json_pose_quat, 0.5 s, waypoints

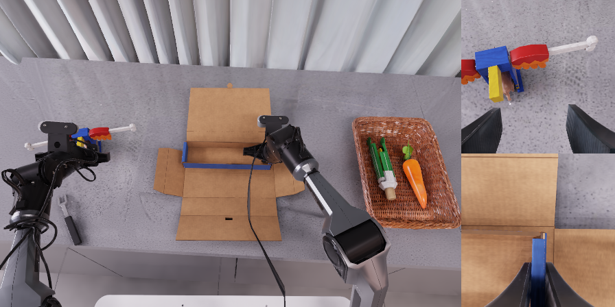R 445 -118 46, 35 3 -94, -1 -100 -3, 8. L 393 357 158, 68 5 -73, 3 -100 -4, 49. Camera -3 -10 854, 49 0 -87, 1 -100 0
{"right": {"position": [0.445, -0.118, 0.046], "rotation": [0.015, -0.984, 0.007, -0.176], "gripper": 0.008}, "left": {"position": [0.393, 0.357, 0.158], "rotation": [0.022, -0.931, -0.006, -0.365], "gripper": 0.049}}

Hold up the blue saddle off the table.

{"right": {"position": [0.445, -0.125, 0.065], "rotation": [0.004, -0.981, 0.000, -0.194], "gripper": 0.000}, "left": {"position": [0.402, 0.383, 0.152], "rotation": [0.026, -0.945, -0.070, -0.317], "gripper": 0.050}}
